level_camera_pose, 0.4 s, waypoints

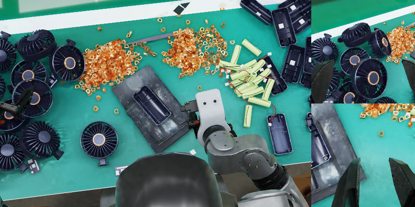R 99 838 161, -15 76 63, 97 0 22, 34. L -282 725 192, 25 61 75, 96 -4 -28, 82. Camera 905, 0 98 21, 100 0 0
R525710290485576563597500522034 L430681298525561575596496472082

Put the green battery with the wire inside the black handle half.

R553713286510576565599500485034
